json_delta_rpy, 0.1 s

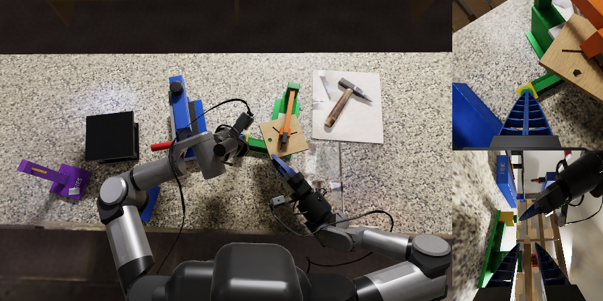R 408 -114 107, 77 64 0, 0 -1 100, 32. L 489 -3 90, 46 -34 -82, -60 -80 0, 0. Camera 147 1 1083, 28 5 -96, 2 -100 -4

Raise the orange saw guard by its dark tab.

{"right": {"position": {"x": -11.6, "y": -9.2, "z": 0.7}}}
